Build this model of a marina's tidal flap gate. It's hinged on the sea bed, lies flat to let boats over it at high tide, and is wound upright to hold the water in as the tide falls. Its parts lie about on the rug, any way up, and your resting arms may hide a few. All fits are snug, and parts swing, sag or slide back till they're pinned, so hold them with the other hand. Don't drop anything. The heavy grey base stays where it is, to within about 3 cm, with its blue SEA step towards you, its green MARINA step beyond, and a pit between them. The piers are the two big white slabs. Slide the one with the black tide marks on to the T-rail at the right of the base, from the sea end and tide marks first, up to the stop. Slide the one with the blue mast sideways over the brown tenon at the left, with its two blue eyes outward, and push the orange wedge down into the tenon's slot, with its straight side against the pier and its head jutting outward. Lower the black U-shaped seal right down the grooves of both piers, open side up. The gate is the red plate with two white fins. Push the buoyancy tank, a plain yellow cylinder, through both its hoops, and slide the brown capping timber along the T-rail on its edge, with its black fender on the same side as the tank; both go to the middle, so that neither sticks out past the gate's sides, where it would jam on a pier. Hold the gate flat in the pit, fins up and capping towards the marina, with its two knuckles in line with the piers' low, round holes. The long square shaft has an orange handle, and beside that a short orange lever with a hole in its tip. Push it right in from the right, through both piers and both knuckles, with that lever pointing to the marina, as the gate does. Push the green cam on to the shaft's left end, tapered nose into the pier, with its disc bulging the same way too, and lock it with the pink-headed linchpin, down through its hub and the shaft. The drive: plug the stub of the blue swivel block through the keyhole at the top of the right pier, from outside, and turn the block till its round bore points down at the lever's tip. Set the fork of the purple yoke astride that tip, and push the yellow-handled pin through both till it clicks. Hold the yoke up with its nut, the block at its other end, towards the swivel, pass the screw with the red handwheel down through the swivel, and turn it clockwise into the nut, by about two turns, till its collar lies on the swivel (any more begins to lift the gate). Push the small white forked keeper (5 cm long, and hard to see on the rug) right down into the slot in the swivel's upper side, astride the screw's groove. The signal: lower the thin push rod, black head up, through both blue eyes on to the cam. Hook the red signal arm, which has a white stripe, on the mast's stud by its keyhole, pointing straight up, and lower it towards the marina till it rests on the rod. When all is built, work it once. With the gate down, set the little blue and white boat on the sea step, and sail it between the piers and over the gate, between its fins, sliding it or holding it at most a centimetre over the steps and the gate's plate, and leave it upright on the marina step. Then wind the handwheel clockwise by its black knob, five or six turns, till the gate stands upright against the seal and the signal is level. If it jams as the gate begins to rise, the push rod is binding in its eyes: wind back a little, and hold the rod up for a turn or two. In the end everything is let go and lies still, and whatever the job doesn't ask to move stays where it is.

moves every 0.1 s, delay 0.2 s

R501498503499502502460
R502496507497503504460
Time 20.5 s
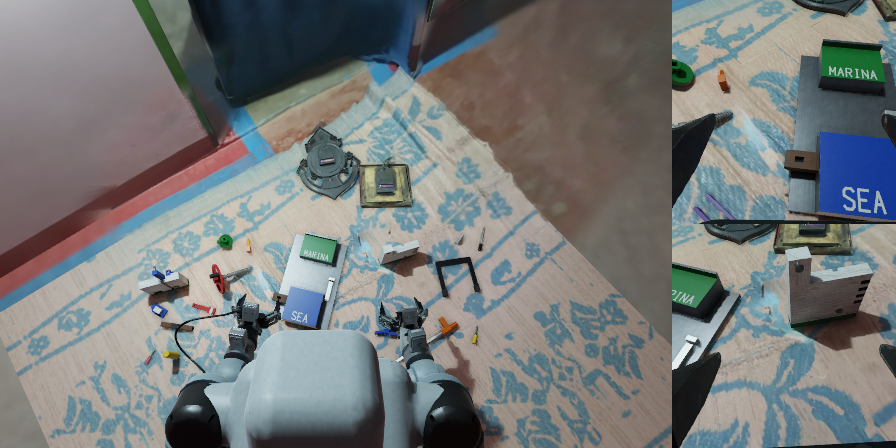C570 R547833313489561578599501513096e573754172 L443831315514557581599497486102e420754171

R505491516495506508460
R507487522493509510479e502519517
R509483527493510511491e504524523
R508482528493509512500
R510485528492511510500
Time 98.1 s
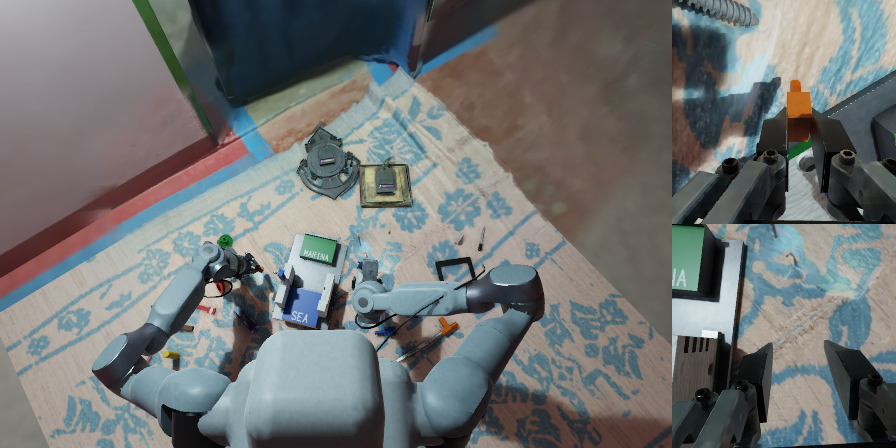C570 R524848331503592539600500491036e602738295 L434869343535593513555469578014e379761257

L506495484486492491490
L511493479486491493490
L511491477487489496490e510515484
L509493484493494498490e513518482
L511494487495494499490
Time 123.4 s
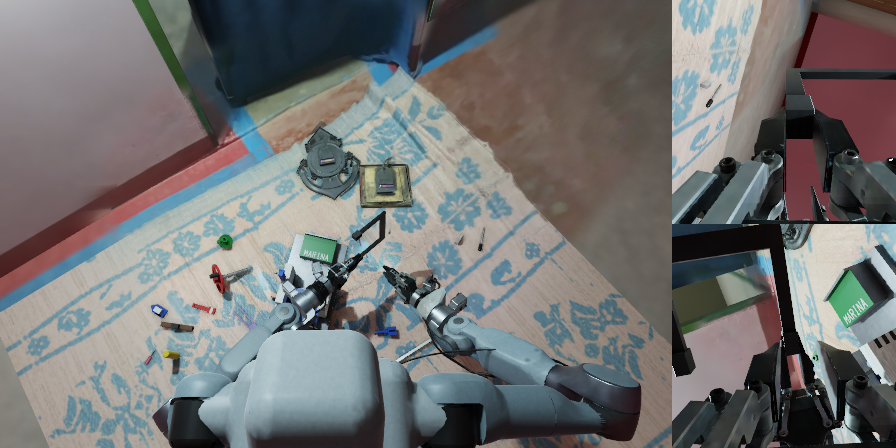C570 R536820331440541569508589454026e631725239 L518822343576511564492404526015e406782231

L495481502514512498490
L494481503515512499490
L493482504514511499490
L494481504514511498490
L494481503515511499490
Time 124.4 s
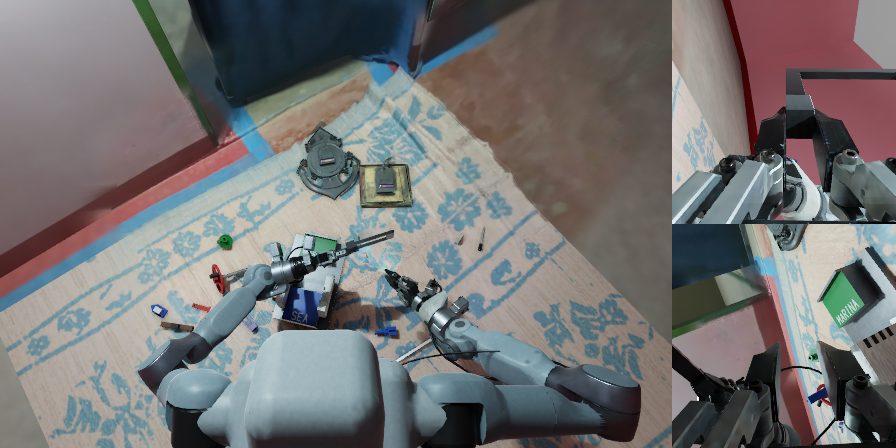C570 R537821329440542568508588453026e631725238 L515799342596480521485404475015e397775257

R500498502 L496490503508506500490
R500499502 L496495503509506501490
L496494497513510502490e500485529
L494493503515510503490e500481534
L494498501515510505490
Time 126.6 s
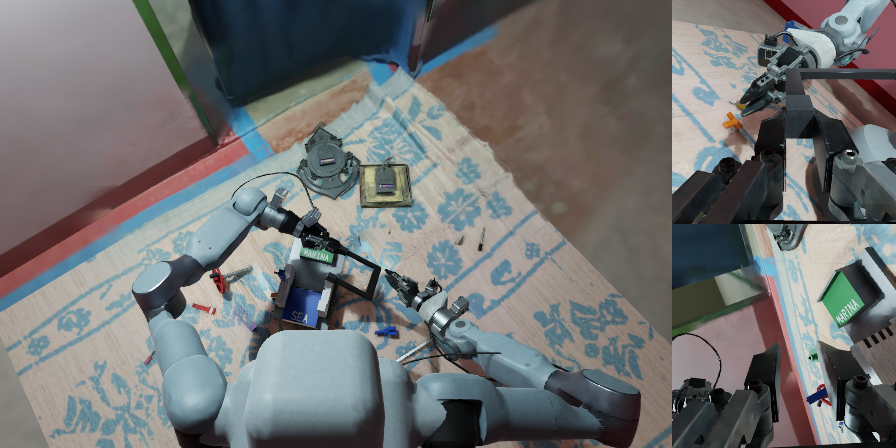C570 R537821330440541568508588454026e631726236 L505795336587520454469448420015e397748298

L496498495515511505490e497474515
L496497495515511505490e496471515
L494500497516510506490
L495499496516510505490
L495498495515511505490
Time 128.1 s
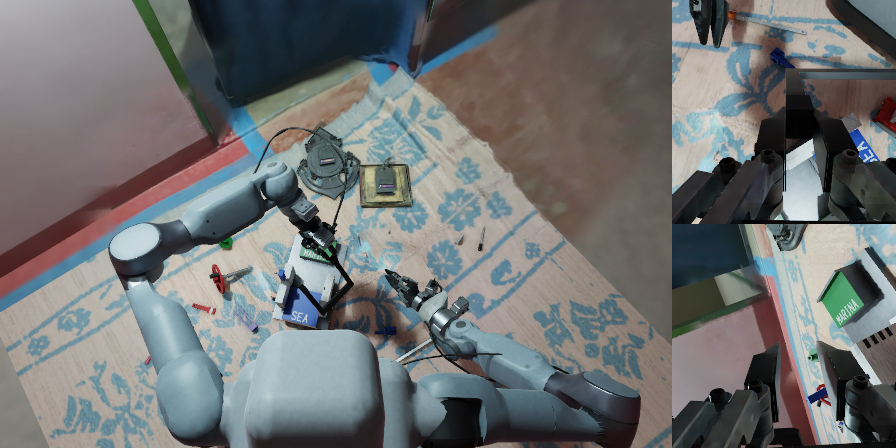C570 R537821330440541568508588454026e630727235 L497800331539580455424501436015e397716313

L496512496511516502490e509484507
L496513496511516502490e509482507
L493514496511516503490
L494513495510515502490
L496513495510515502490
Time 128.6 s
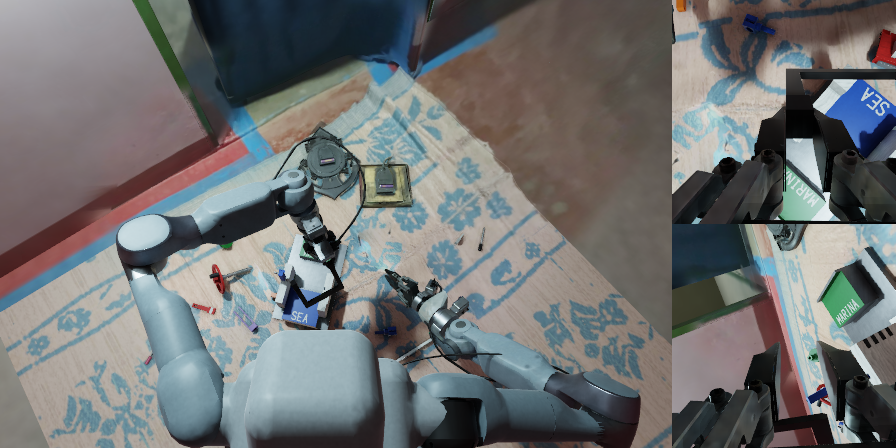C570 R537821330440541568508588454026e630727235 L494807329523590464408508461015e401711316

L496513495511516503490e509488505
L496513495511516502490e509487505
L494513495511516502490
Re499503495 L494513495510516503490
Re499503495 L496513493510516503490
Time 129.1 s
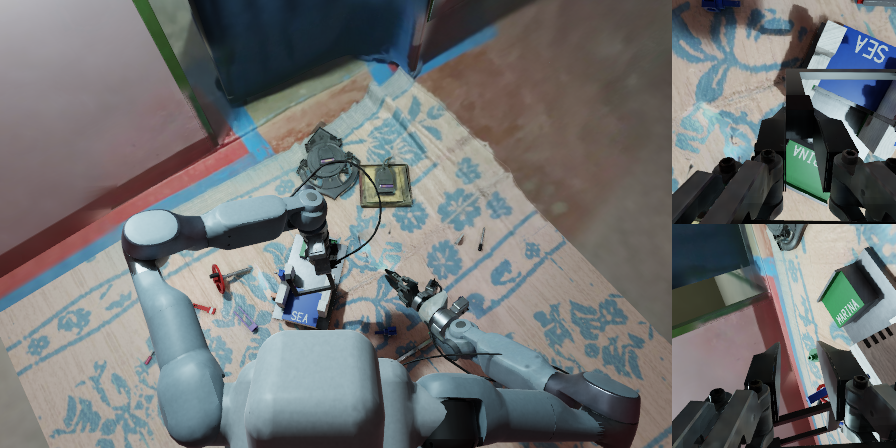C570 R537821330440541568508588454026e630727234 L491815328510597479401508491015e405707318

L496513495511516502490
L496514494510515502490
L497512494508513502490
L498508495505509501490
L498507496503505501490
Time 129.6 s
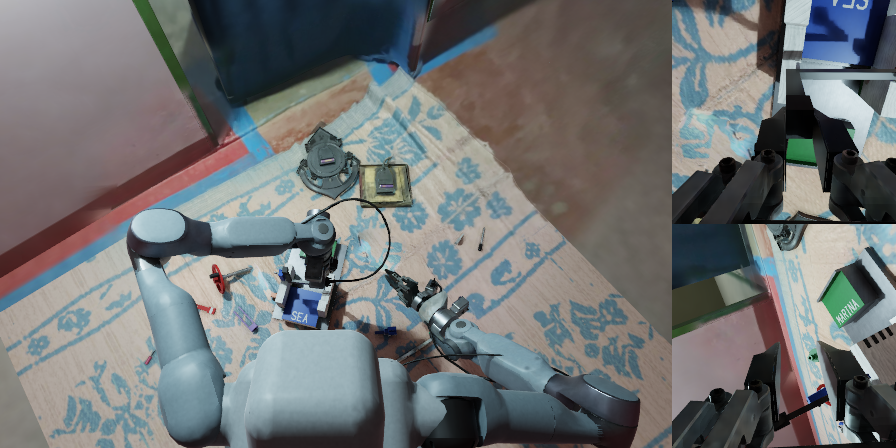C570 R537821330440541568508588454026e630727233 L490821327502600494401503516015e407707318

L499508498502503501490
L500508498502503500490
L500508499502503500490e499508499
L500505499
L500505499
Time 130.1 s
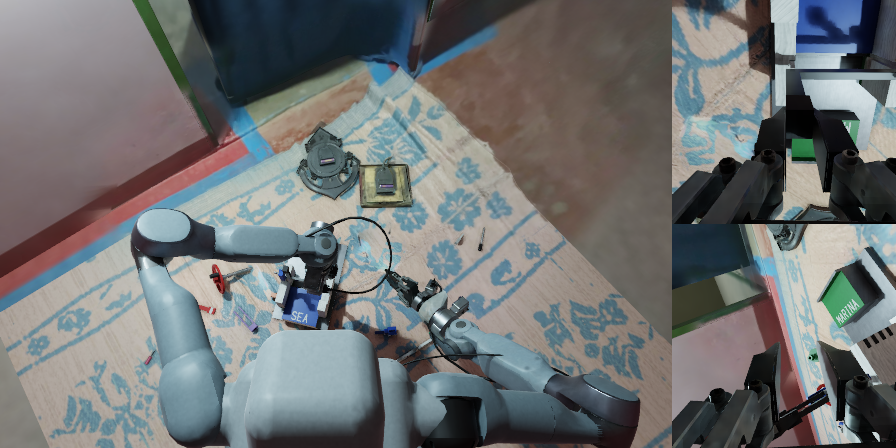C570 R537821330440541568508588454026e630727233 L489825326500600499403501524015e408709319

L500505501
L500504501
L500502502
L500501502
hold
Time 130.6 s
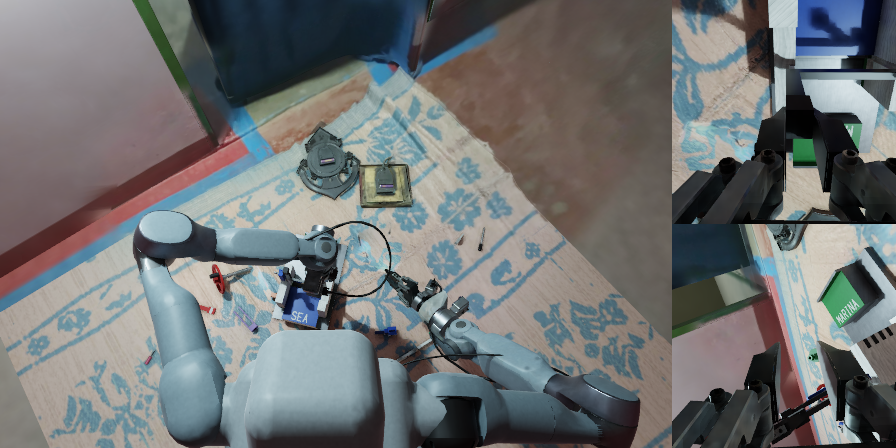C570 R537821330440541568508588454026e630727233 L489827325500600499403501524015e408711319

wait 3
L499501502
L498502501
L497503501
L497503500499499501490
L498502500
hold
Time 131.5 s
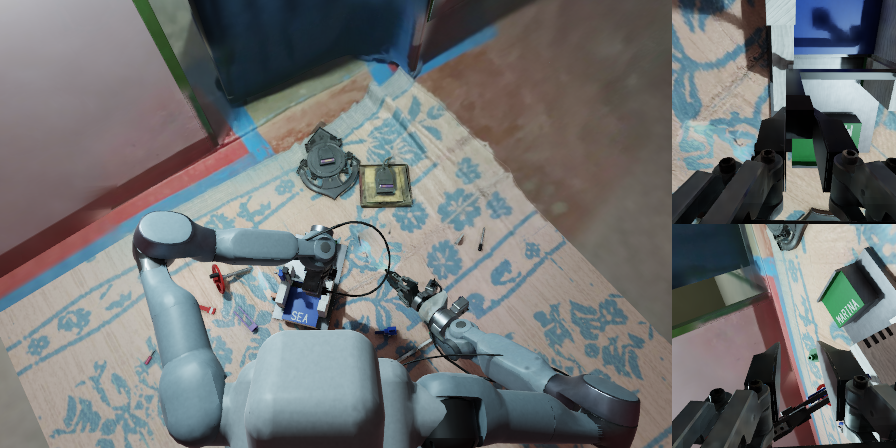C570 R537821330440541568508588454026e630727233 L488828326500600498403501523015e408711319

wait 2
L499501500
L499502500
L500503500
L500503500
L500504500
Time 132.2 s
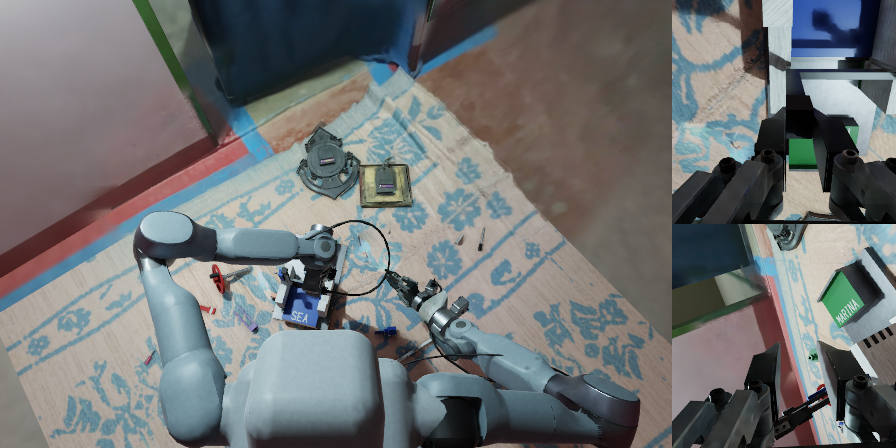C570 R537821330440541568508588454026e630727233 L488829326499600498403500523015e408711319

L501504500
L501504500
L501504501
L500507501
L501509500
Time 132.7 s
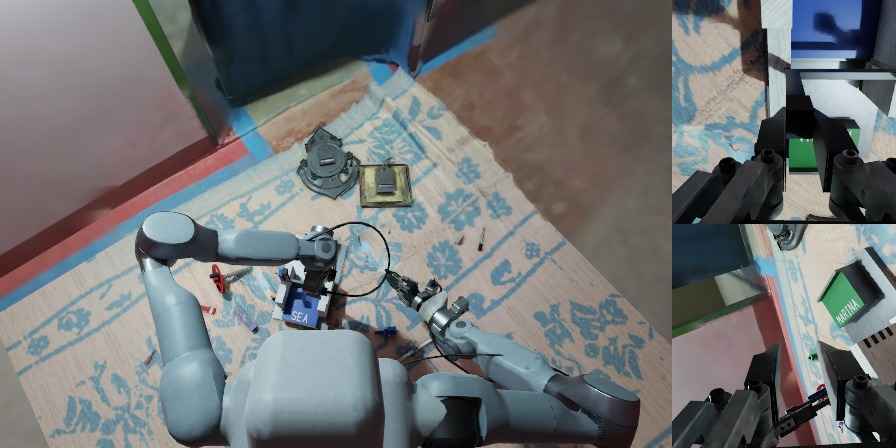C570 R537821330440541568508588454026e630727233 L488830326499600498403500523015e408713319

L500510500
L500510500
L500510500
L500510500
L500511500
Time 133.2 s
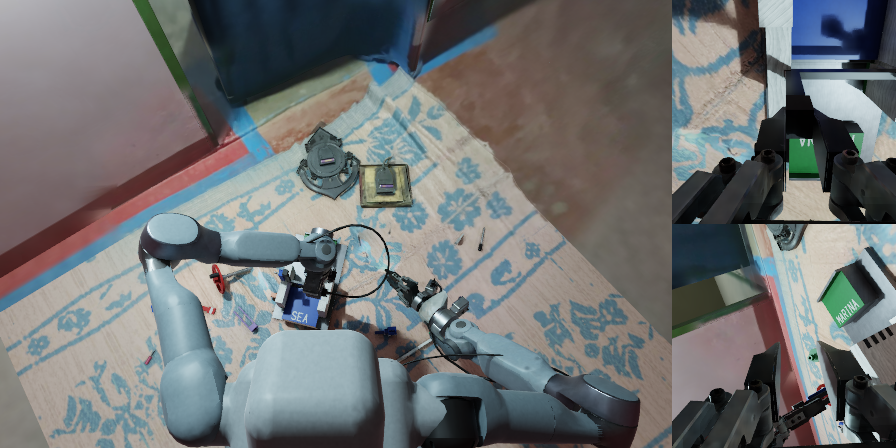C570 R537821330440541568508588454026e630727233 L488835326499600498403500523015e409715319

L500509500
L500508500
L500509500
L500510500
L500510500
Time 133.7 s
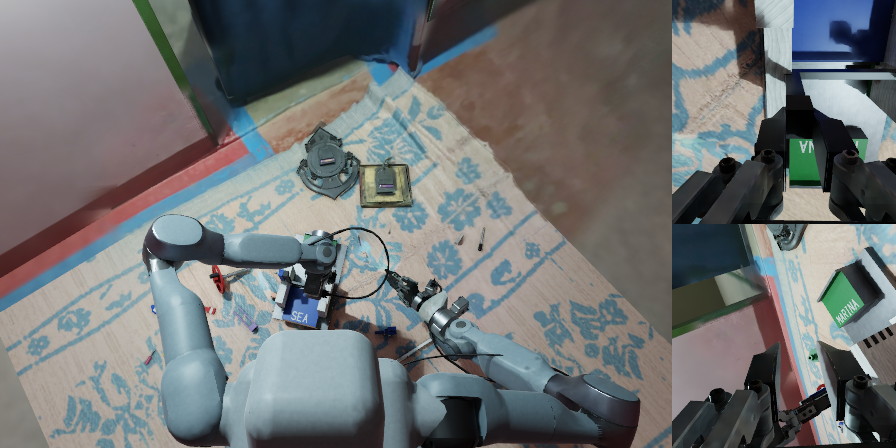C570 R537821330440541568508588454026e630727233 L488840326500600498403500523015e410718319

L500510500
L500510501
L500511501
L500509500e500510498
L500508500e500510497
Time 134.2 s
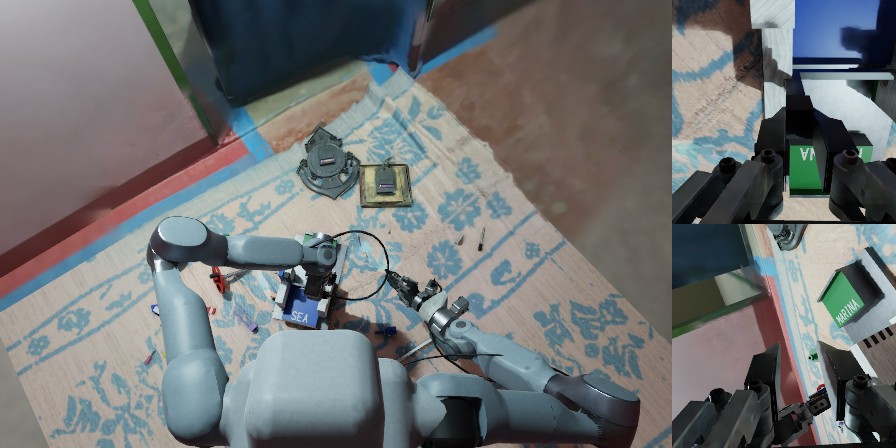C570 R537821330440541568508588454026e630727233 L488845326500600498403500523015e412721318

L500508500
L500509500
L500510501
L500510500
L500509500
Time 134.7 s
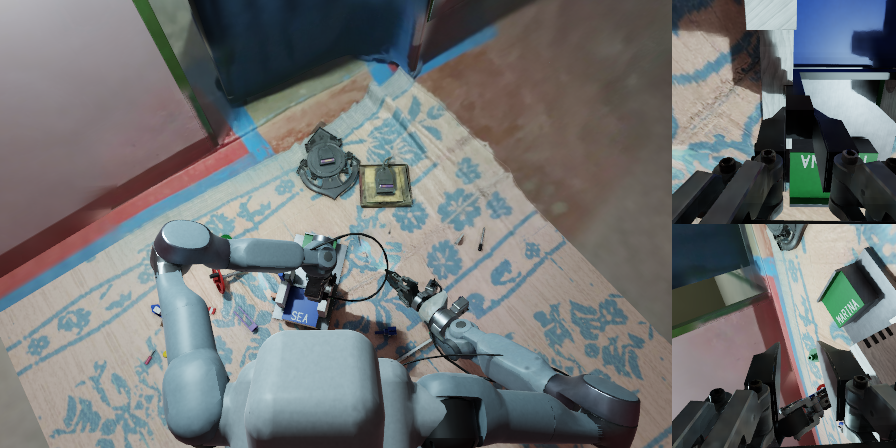C570 R537821330440541568508588454026e630727233 L488849326500600498403500523015e412725318

L500509500
L500507501
L500506501
L500505501
L500505501e498508497
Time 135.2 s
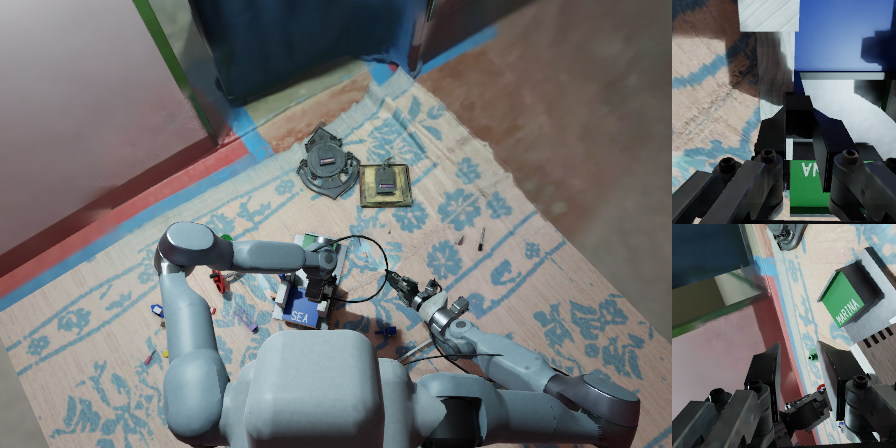C570 R537821330440541568508588454026e630727233 L488853326499600498403500523015e413727318

L500505501e498508497
L500503501
L499503501
L499503501
L499503501
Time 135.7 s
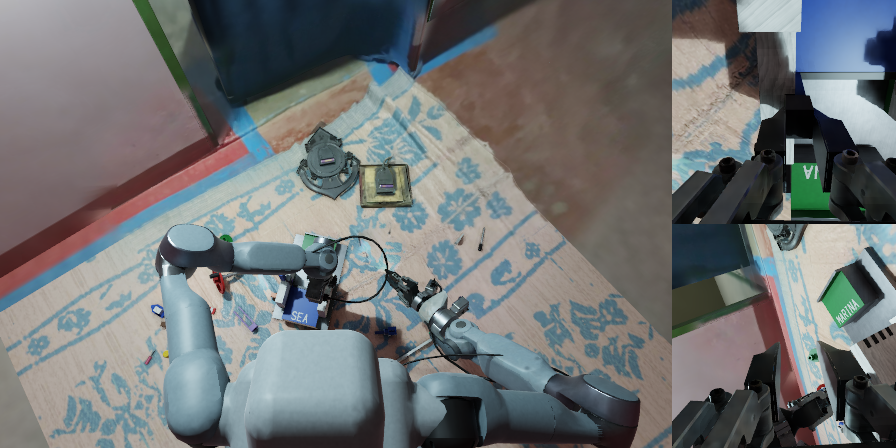C570 R537821330440541568508588454026e630727233 L488854326499600498403500524016e413729317

L500500500
hold
hold
hold
L500500500500500500514
L500500500500500500512
L500500500500500500509
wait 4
